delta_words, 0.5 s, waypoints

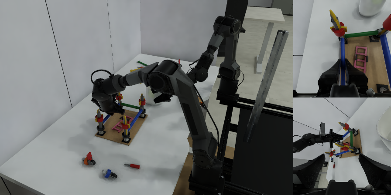R 40 528 827, -89 32 -31, 12 84 53, 99. L -156 581 778, 1 85 52, 91 21 -36, 12. Camera 643, 0 55 84, 100 0 0

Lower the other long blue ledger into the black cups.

R right 0 tipaway 0 open 1 L left 1 down 7 tipaway 0 close 12
